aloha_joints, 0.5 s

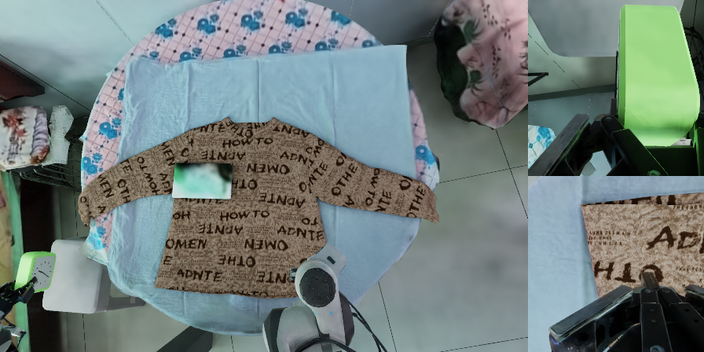R joints 2 -5 11 -160 1 156 9, 368 -225 80, 0 0 -100, -6 100 0, 0. L joints 60 59 14 -100 -88 129 146, 285 850 -137, 65 -6 -76, 6 100 -3, 55. Camera 454 -192 1087, 19 11 -98, 2 -99 -11
[1.040, 1.035, 0.251, -1.749, -1.532, 2.248, 2.540, 0.63, 0.034, -0.081, 0.198, -2.796, 0.018, 2.727, 0.161, 0.00]

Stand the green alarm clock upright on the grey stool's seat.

[1.078, 1.230, 0.219, -1.580, -1.599, 2.298, 2.604, 0.17, 0.034, -0.081, 0.198, -2.796, 0.018, 2.727, 0.161, 0.00]
